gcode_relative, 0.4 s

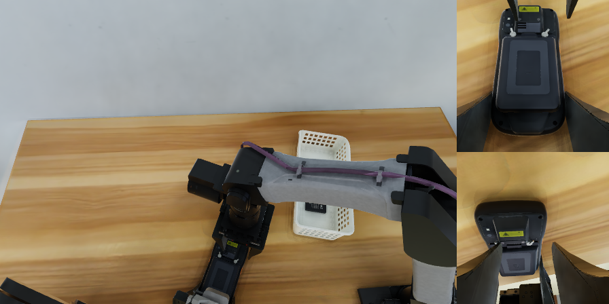R 130 22 47, -5 -4 -100, -38 -92 6, 52. L 47 74 18, 87 -39 -30, -41 -91 1, 72. Camera -52 85 725, 52 -8 -85, -8 -100 4

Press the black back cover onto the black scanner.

T1 G91 G1 X-1.7 Y-1.3 Z-8.3 A-0.3 B0.1 C0.0 S52.3
T2 G91 G1 X0.5 Y-0.1 Z-0.2 A0.0 B0.0 C0.0 S30.2
